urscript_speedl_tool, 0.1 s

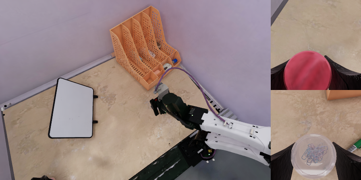R 112 667 240, -46 61 64, 82 1 58, 63. L -431 674 -132, -75 47 46, 52 1 85, 49. Camera 740, -1 90 43, 100 1 0

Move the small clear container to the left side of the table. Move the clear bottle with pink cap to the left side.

speedl(in_tool([0.014, -0.271, 0.010, 0.45, 0.01, -0.38]), a=5) # right
rq_move(190) # right
speedl(in_tool([-0.040, 0.005, 0.018, 0.00, 0.00, 0.00]), a=5) # left
rq_move(233) # left
